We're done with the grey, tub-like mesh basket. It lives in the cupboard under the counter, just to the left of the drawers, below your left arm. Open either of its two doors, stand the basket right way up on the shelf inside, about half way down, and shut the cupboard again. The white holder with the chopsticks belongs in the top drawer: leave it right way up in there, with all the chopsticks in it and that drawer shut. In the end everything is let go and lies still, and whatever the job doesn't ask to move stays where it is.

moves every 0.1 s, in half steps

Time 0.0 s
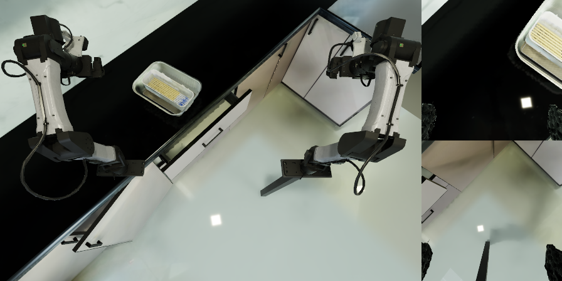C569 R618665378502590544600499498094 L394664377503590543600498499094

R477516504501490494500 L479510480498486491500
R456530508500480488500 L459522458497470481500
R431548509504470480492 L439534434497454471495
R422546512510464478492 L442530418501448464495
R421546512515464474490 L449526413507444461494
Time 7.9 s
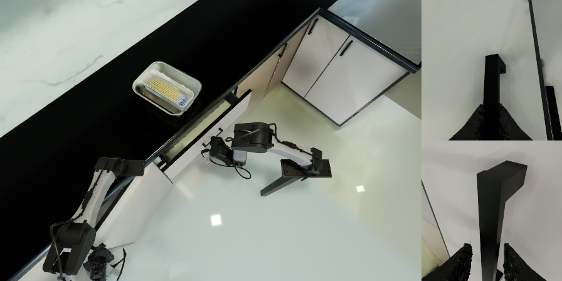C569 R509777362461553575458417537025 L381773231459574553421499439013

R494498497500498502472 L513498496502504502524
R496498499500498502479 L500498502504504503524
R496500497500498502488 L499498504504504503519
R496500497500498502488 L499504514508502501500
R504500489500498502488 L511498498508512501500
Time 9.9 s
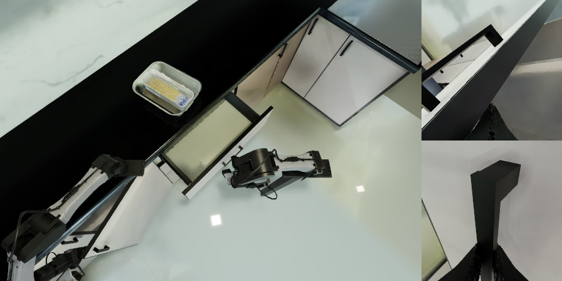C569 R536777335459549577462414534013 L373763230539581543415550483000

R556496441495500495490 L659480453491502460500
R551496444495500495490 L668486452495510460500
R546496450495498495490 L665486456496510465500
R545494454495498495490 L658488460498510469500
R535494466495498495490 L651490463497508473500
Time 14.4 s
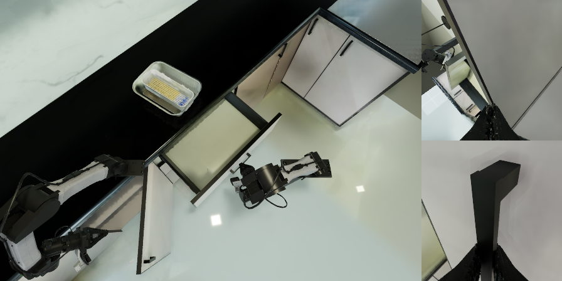C569 R544777327459549577463414534013 L399736249573563525432567530003

R509496485495498495490 L413410628517544519506
R510496488495498495490 L421414638517544519506
R510496488495498495490 L431424650519544518507
R510496488495498495490 L438432659521544518505
R509496485495498495490 L451442666521544518506
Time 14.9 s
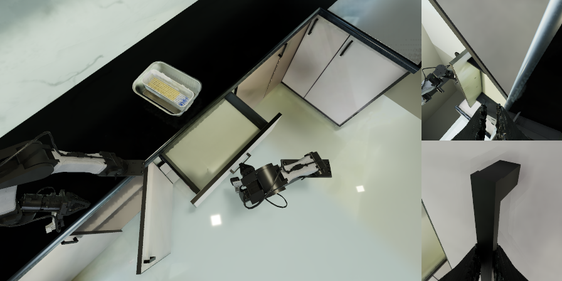C569 R544777327459549577463414534013 L384722275571570503442556559012

R509496485495498495490 L461448674521544518500
R510496488495498495490 L481454679521542518506
R510496488495498495490 L492460682523540519505
R510496488495498495490 L513464681523540519507
R509496485495498495490 L527468682523538517505
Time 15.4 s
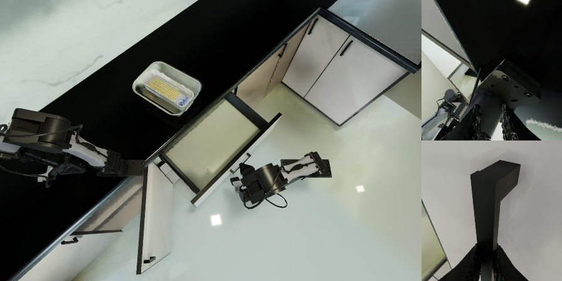C569 R544777327459549577463414534013 L378716308558580483467542584022

R509496485495498495490 L548468678524538515506
R510496488495498495490 L561466674522536514500
R510496488495498495490 L575464667524534515506
R510496488495498495490 L579462663526532515504
R509496485495498495490 L586460661529530518506
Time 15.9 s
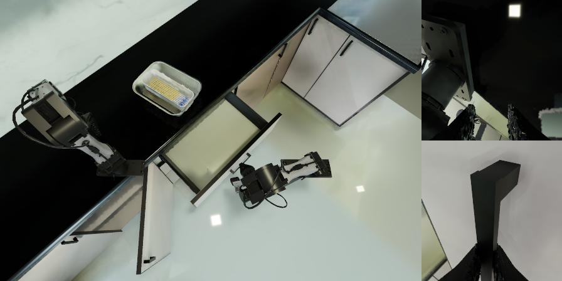C569 R544777327459549577463414534013 L390713339541587471500531595030

R509496485495498495490 L593460658531530518505
R510496488495498495490 L601464653534528516506
R510496488495498495490 L607470654534528514500
R510496488495498495490 L616480650534528514500
R509496485495498495490 L623486647534530514500
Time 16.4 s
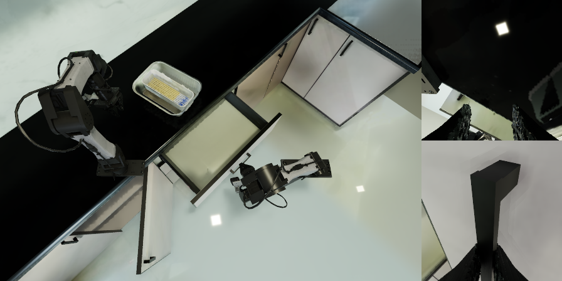C569 R544777327459549577463414534013 L411708364521594474527520594037

R509496485495498495490 L627488638538530513500
R510496488495498495490 L625488635540530516500
R510496488495498495490 L619492624540528516500
R510496488495498495490 L612494619540528516500
R509496485495498495490 L602498607538526513500
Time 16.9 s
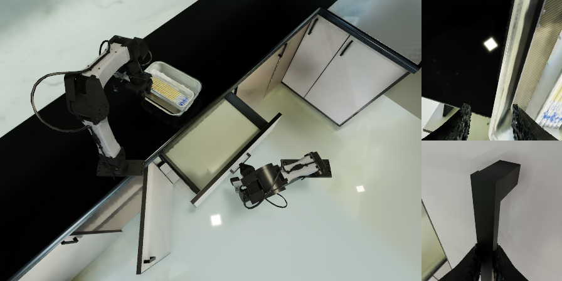C569 R544777327459549577463414534013 L435709383508599486549509587037

R509496485495498495490 L597496600538524513500
R508496487495498495490 L567494576531516508500
R510496488495498495490 L539490554524508504500
R510496488495498495490 L515488537518500499500
R510496488495498495490 L512486533518500499500
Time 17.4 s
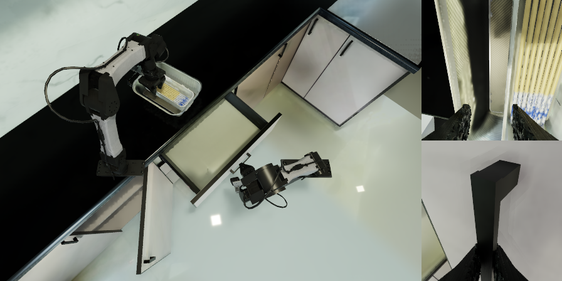C569 R544777327459549577463414534013 L444710390501600493557505582037

R509496485495498495490 L512486533517500497500
R509496485495498495490 L514486531517500497500
R510496488495498495490 L513486529515500497500
R510496488495498495490 L510490522511500496500
R510496488495498495490 L508494512507500497500
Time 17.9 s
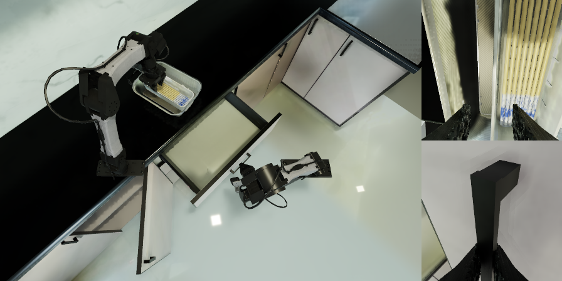C569 R544777327459549577463414534013 L445709394502600499556500583037

R508496487495498495490 L505496505
R508496487495498495490 L504498501
R509496485495498495490 L502498498
R510496488495498495490 L502498498
R510496488495498495490 L503498496
R510496488495498495490 L503498496
R509496485495498495490
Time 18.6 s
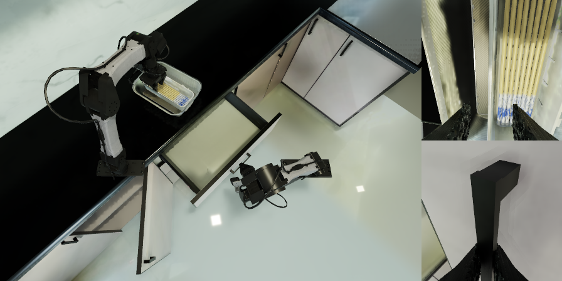C569 R544777327459549577463414534013 L445709394503600500556499583037

R509496485495498495490
R510496488495498495490
R510496488495498495490
R510496488495498495490 L498516498
R509496485495498495490 L500534498
R509496485495498495490 L498556498
R510496488495498495490 L499568496
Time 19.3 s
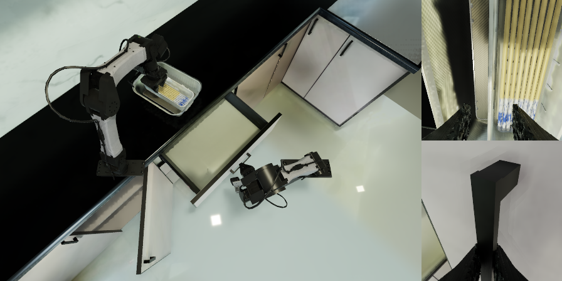C569 R544777327459549577463414534013 L445714394502600500556499583037

R510496488495498495490 L500570500
R510496488495498495490 L502572502
R509496485495498495490 L501574504
R509496485495498495490 L500578502500502502500
R510496488495498495490 L500562502
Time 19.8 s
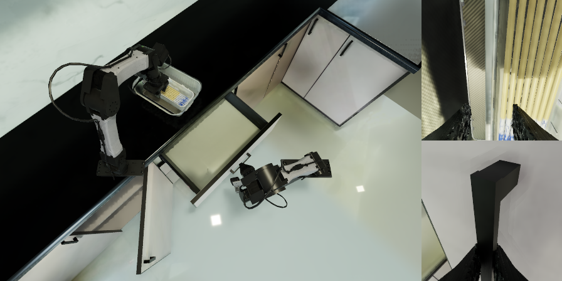C569 R544777327459549577463414534013 L446724394503600502556497583037

R510496488495498495490 L498548500
R510496488495498495490 L498534498495502503484
R508496487495498495490 L495528493495502503484
R509496485495498495490 L494528491493502503491
R508496487495498495490 L494526489493502503500
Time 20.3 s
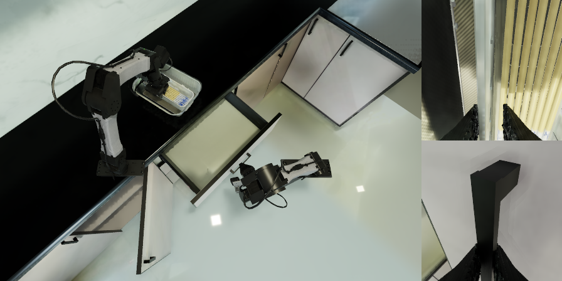C569 R544777327459549577463414534013 L446727394503600502556497583021

R510496488495498495490 L495516493495502503500
R510496488495498495490 L497506495
R510496488495498495490 L498500500500500500479
R509496485495498495490 L498500500500500500479
R509496485495498495490 L500498498498500500494
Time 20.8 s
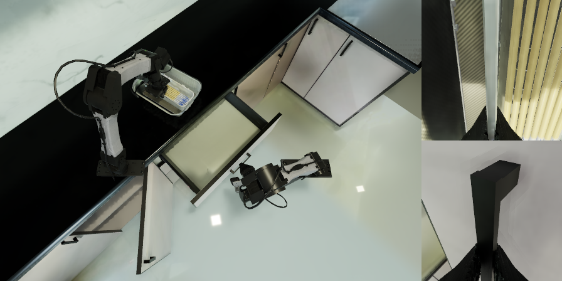C569 R544777327459549577463414534013 L446729394503600501556498582004

R510496488495498495490 L499500496
R510496488495498495490 L499498496
R510496488495498495490 L499500496
R509496485495498495490 L499484496
R509496485495498495490 L498468498
R510496488495498495490 L499450496
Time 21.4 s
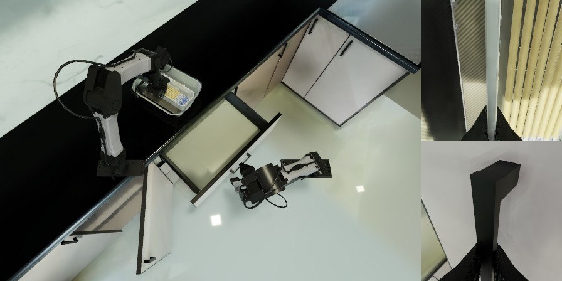C569 R544777327459549577463414534013 L445728394502600500557498582004

R510496488495498495490 L499434496
R510496488495498495490 L498444498
R509496485495498495490 L500454500
R509496485495498495490 L502466500
R510496488495498495490 L502470502
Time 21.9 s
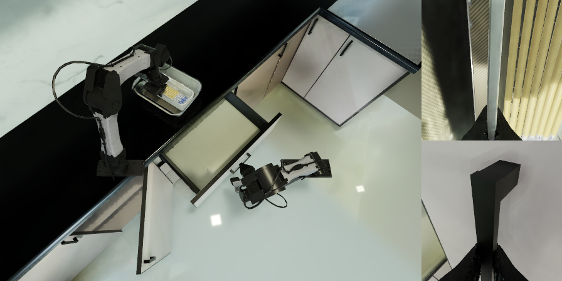C569 R544777327459549577463414534013 L445724393501600497557502582004

R510496488495498495490 L505470507507500495498
R510496488495498495490 L504470509507500495498
R509496485495498495490 L504470509507500495498
R509496485495498495490 L504472509507500495498
R510496488495498495490 L505476505507500497498
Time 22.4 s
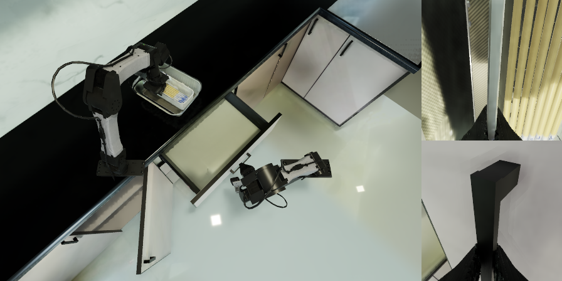C569 R544777327459549577463414534013 L445722393501600498557501582004

R510496488495498495490 L504482503
R510496488495498495490 L502486502
R509496485495498495490 L502494502
R508496487495498495490
R510496488495498495490
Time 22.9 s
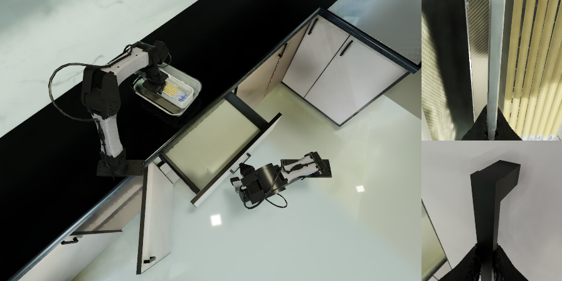C569 R544777327459549577463414534013 L445720394502600500557499582004

R510496488495498495490
R508496487495498495490 L502478500
R508496487495498495490 L502452500
R508496487495498495490 L504416501
R510496488495498495490 L503396494498502500498
R510496488495498495490 L529414463496522501498
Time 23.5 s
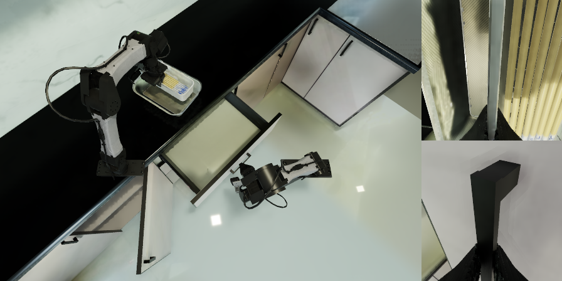C569 R544777327459549577463414534013 L447707397504600504557495582004

R510496488495498495490 L554446431491544502498
R508496487495498495490 L577476405489562504498
R509496485495498495490 L587486404491568504498
R508496487495498495490 L586490412493568503498
R510496488495498495490 L583492418495568503498
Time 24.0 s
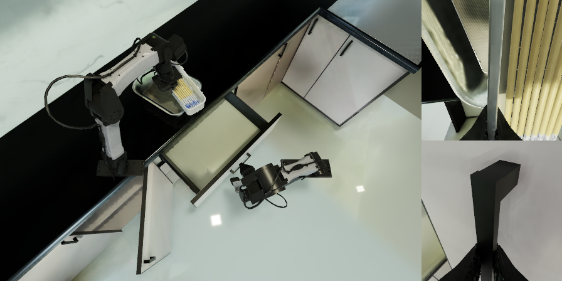C569 R544777327459549577463414534013 L463700381503600500584498554004

R510496488495498495490 L582496422496568501498
R508496487495498495490 L583500426498568502498
R508496487495498495490 L584510430498568500498
R508496487495498495490 L586524431498568502498
R510496488495498495490 L585556439498568502498
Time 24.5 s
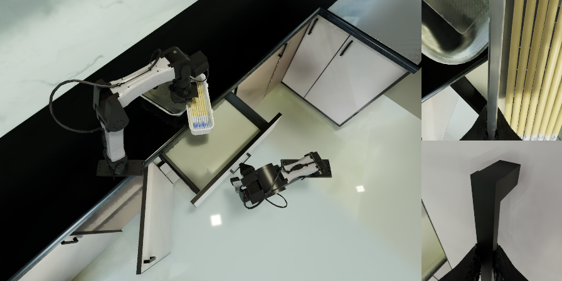C569 R544777327459549577463414534013 L479698364503600500599497511004

R510496488495498495490 L588584445497568504498
R510496488495498495490 L585628461497566504498
R508496487495498495490 L577668470495564505498
R509496485495498495490 L565690480495558505498
R509496485495498495490 L562692485498556502498
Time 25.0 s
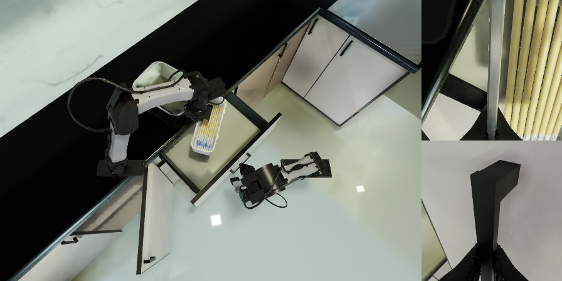C569 R544777327459549577463414534013 L490717355500600497596499472004

R510496488495498495490 L559688487500552498498
R510496488495498495490 L557686486501552496498
R510496488495498495490 L550688485501550496498
R508496487495498495490 L540690483501548496498
R509496485495498495490 L530678483501544496498
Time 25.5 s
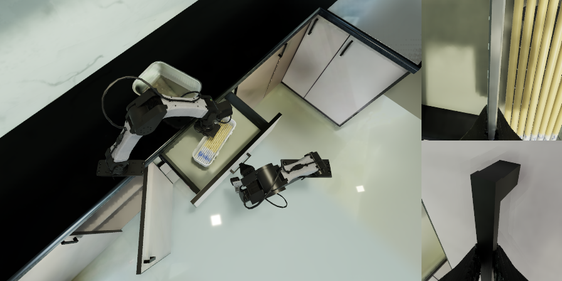C569 R544777327459549577463414534013 L497747352499600496583498444004

R508496487495498495490 L522668480501542496498
R510496488495498495490 L517648485501534496498
R510496488495498495490 L509636485500526498498
R510496488495498495490 L502622490500516500498
R508496487495498495490 L493614493500508502498
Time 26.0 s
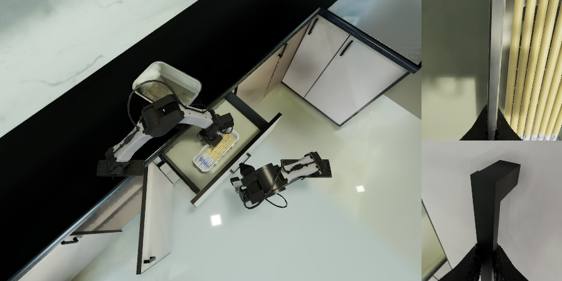C569 R544777327459549577463414534013 L501766350501600496573497431004

R509496485495498495490 L487602492
R509496485495498495490 L487592492
R510496488495498495490 L485574491
R510496488495498495490 L485560491
R510496488495498495490 L485552491
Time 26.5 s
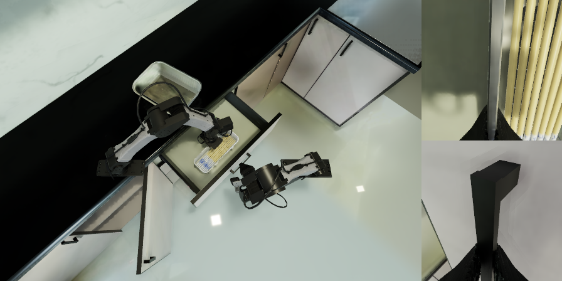C569 R544777327459549577463414534013 L502773351502600497572496431004

R508496487495498495490 L481550490
R508496487495498495490 L481550490499504506498
R508496487495498495490 L480550488499504506498
R510496488495498495490 L478544490499502506498
R510496488495498495490 L481530490
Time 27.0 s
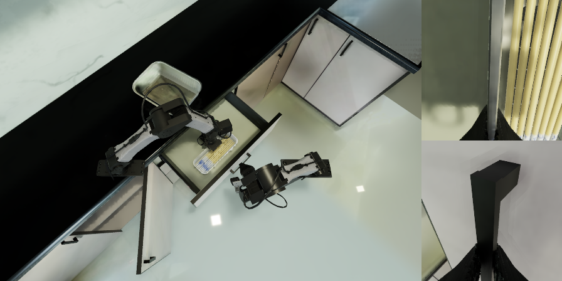C569 R544777327459549577463414534013 L500778350501600496571497430004

R508496487495498495490 L489514496
R509496485495498495490 L494506499
R508496487495498495490 L494506497
R510496488495498495490 L494506497
R510496488495498495490 L494506499
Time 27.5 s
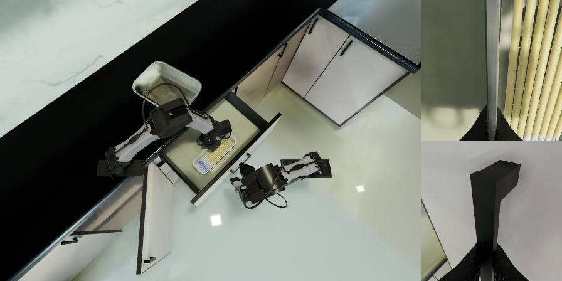C569 R544777327459549577463414534013 L500779350501600496571497430004

R510496488495498495490 L494504499
R508496487495498495490 L494504499
R509496485495498495490 L496504499
R508496487495498495490 L496504499
R510496488495498495490 L496504499
R510496488495498495490 L496502499
R510496488495498495490 L496502499
R508496487495498495490 L496502499
R508496487495498495490 L496502499
R509496485495498495490 L496502499
R510496488495498495490 L496502499
R510496488495498495490 L496502499
R510496488495498495490 L496502499500500502526
R509496485495498495490 L496502499500500502526
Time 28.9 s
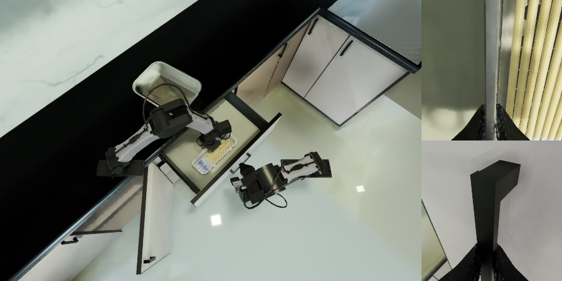C569 R544777327459549577463414534013 L499780349500600497571498430019

R508496487495498495490 L498500500498500500518
R508496487495498495490 L508490501
R510496488495498495490 L513462505
R510496488495498495490 L511438504
R510496488495498495490 L511398504
R508496487495498495490 L513360505
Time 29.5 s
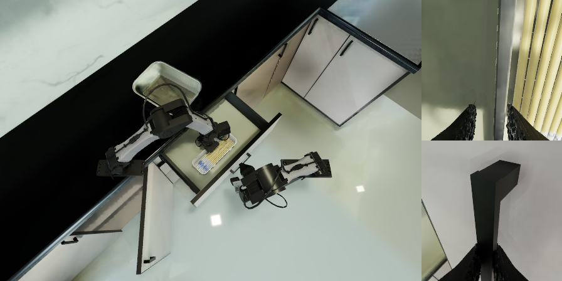C569 R544777327459549577463414534013 L497778349497600496571499430028

R508496487495498495490 L515320529501498494500
R508496487495498495490 L508304546501496494500
R510496488495498495490 L494300562498494498500
R508496487495498495490 L483298570498494498500
R508496487495498495490 L464300573498492498500
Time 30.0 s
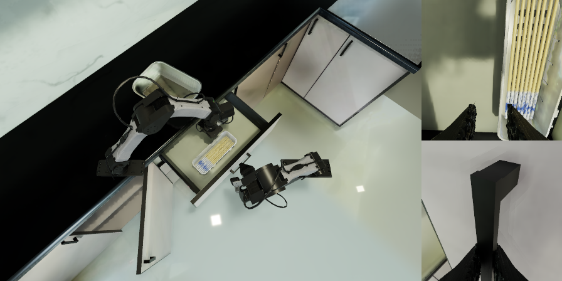C569 R544777327459549577463414534013 L500748358500600498572498431028

R509496485495498495490 L451300564498494498500
R510496488495498495490 L439304564498494498506
R510496488495498495490 L431308566498494498506
R510496488495498495490 L408330578496494497506
R508496487495498495490 L390348585496494497500
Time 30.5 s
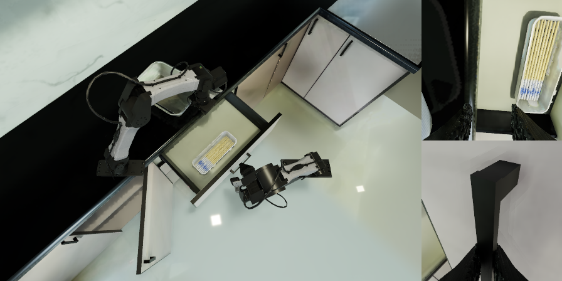C569 R544777327459549577463414534013 L490719375502600499576498435035

R508496487495498495490 L371378592494494499505
R508496487495498495490 L366398595494494499500
R510496488495498495490 L365420593494496497505
R510496488495498495490 L367438591496498497500
R508496487495498495490 L366462587494500497500
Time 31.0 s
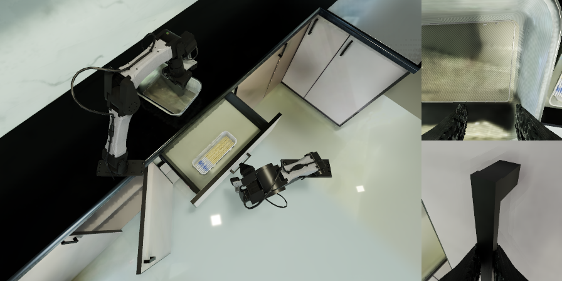C569 R544777327459549577463414534013 L464706398501600499581499442042

R508496487495498495490 L368478587494500497500
R508496487495498495490 L368498587493500497500
R510496488495498495490 L366510585495500495500
R508496487495498495490 L368514577497500493500
R508496487495498495490 L373512570497500493500
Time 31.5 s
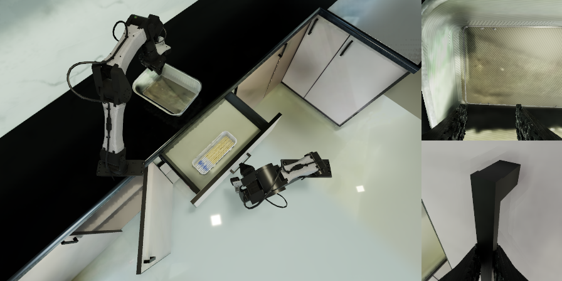C569 R544777327459549577463414534013 L436709417500600498584499446042

R508496487495498495490 L390510565501500492500
R510496488495498495490 L402512557502502490500
R510496488495498495490 L440506527500504492500
R510496488495498495490 L476496510500504492500
R508496487495498495490 L500486498500504490500
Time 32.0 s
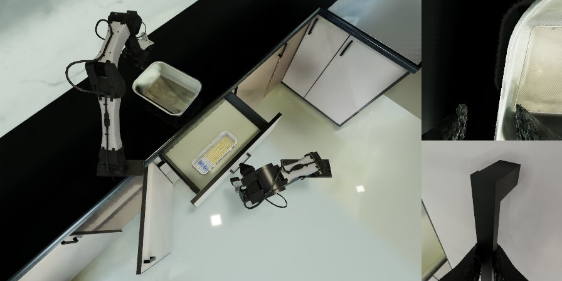C569 R544777327459549577463414534013 L419713426500600499585499448042

R509496485495498495490 L511482496500504490500
R508496487495498495490 L511482496500502490500
R510496488495498495490 L511482496500500490500
R510496488495498495490 L509486496500500492500
R508496487495498495490 L505490497
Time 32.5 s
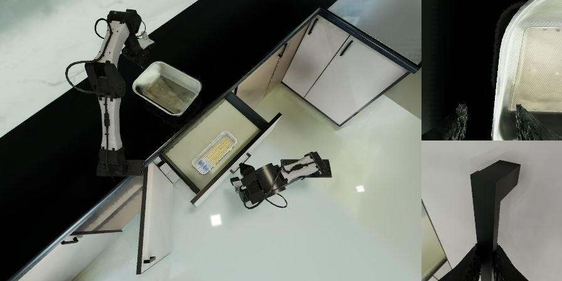C569 R544777327459549577463414534013 L420712426503600499584497446042

R508496487495498495490 L501494496
R508496487495498495490 L498496500
R510496488495498495490
R510496488495498495490
R510496488495498495490
R508496487495498495490
R496496499495498495490 L502518500
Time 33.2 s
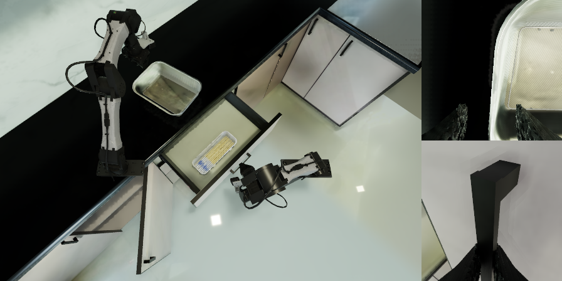C569 R544777327459549577463414534013 L420711425505600498584495446042

R481496513495498495490 L506536499
R461496533495498495490 L508552500500502500500
R442496550495496495490 L510548512508504500500
R424496569495496495490 L514536523514504499500
R412496581497496495490 L518530526518506499500
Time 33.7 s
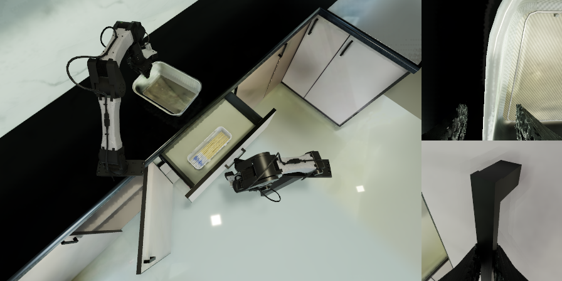C569 R536777335461551576461415536013 L420725422504599490584491446042

R402496589 L516510525518504499500
R399496593 L516492525518504499500
R399496593500494500490 L513476527518504499478
R399498593500494500490 L510472522516502499478
R401498591500494500490 L509472518514502499468
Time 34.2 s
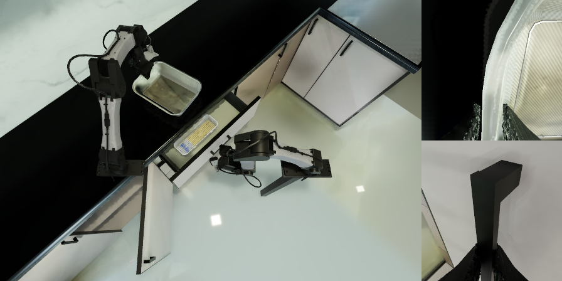C569 R518777353461552576460416537013 L421729423504600492583492445014

R400498591 L509472516514502499479
R405500586 L510458514513502498494
R410500581 L507444507508502500500
R424500569 L504430503506500499500
R434502559 L500418498
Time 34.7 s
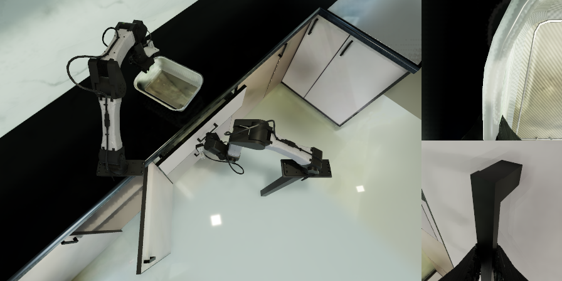C569 R501777370461552576460416537013 L423724427505600499583496444003

R459502533 L496436487
R477502516 L495458481
R491502504 L496478477491500502498
R494502501 L496482479494500501498
R494502501 L497484485
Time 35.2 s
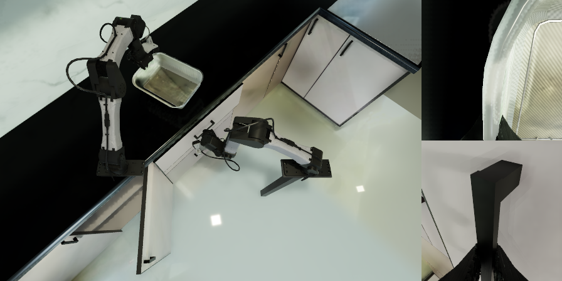C569 R498777373461552576460416537013 L423719427505600499583496444003

R494502501 L498484487
R494502501 L498484487
R496502501 L498486491
R494502501 L498486498
R494500501 L500488500
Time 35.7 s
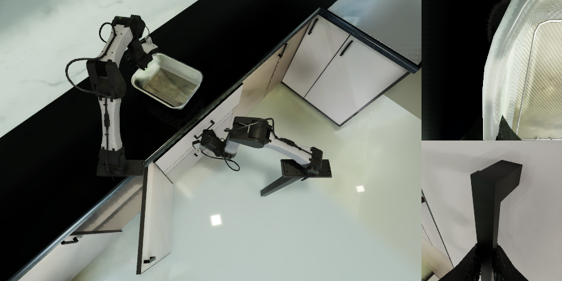C569 R498777373461552576460416537013 L422717425504600497583495444003

R496502501 L500494502
R496502501
R494502501
R494502501 L500504502
R494502501 L500504502
R496502501 L500504502
R494502501 L500504502
R496502501
R494500501
R494502501
R494502501
R496502501
R494502501
R494502501
R494500501
R489500506 L498502489498488502498
R484498511 L494502478495476503498
R479498516 L489502461495462505498
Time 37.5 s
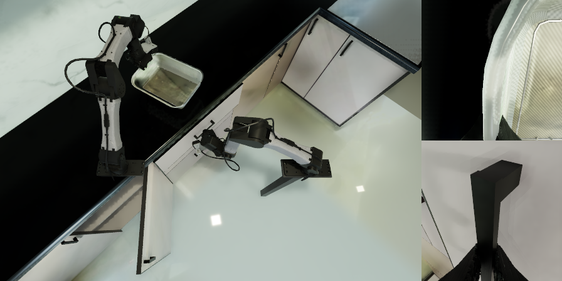C569 R497777373461552576460416537013 L422717423504600496585494448003

R474498520 L487498451495450507498
R474498522 L488492447499440508498
R474498522 L489488451505434507498
R476498520 L494492446505430505498
R476498518 L497498442505426505498
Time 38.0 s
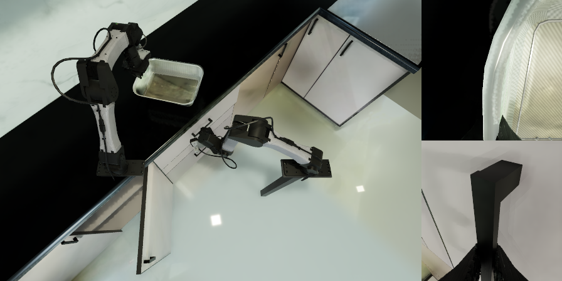C569 R494777377461552576460416537013 L420716409502600492598496479003

R479498516 L502500443507424503498
R479498516 L505504442507424503498
R479500516 L507504442507424503498
R479500516 L509506443509422504498
R479500514 L513508441509422504498
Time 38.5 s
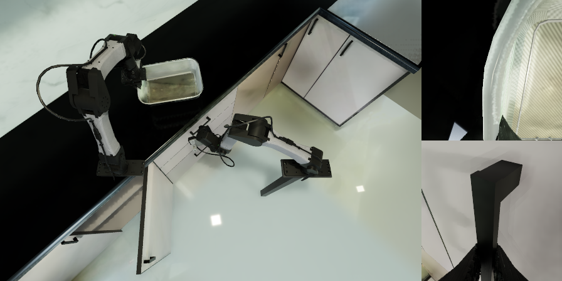C569 R492777379461552576460416537013 L421716394502600492598499522003

R481500515 L515508442509422504498
R481500515 L519510444509422504498
R481500515 L518512448510424502498
R479500516 L519512451510426502498
R474500520 L519512453508428501498
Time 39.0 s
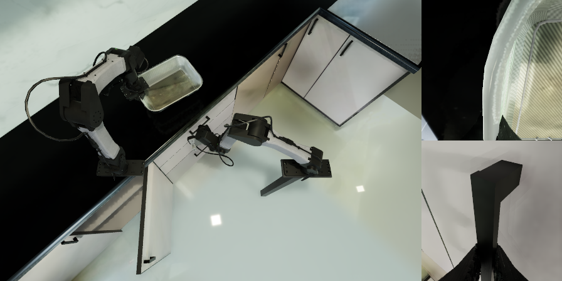C569 R491777380462552577460416537013 L425716379502600494580502559003

R474498520 L518524467508440500498
R474498518 L516538479508450500498
R474500518498494502490 L511554496508466500498
R474498518498494502490 L509560508508478500498
R474498518498494502490 L507556516511486498498
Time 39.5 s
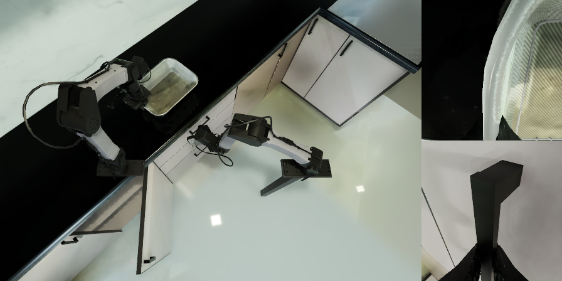C569 R491777380463552577460416537013 L427722373502600495565502576003

R474498518498494502490 L507556518511492498498
R474498518497492504490 L507544516506494499498
R474498518497492504490 L506534513504494499498
R474498518497492504490 L504528511504494501498
R474498518497492504490 L504528509
